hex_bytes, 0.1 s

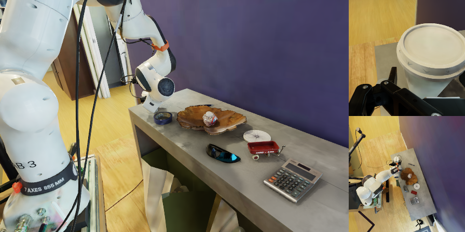R -166 428 1047, -32 49 81, 93 3 36, 88. Camera 501, -4 45 89, 100 9 0

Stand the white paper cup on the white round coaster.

7FF7FD8207FA8047FD000
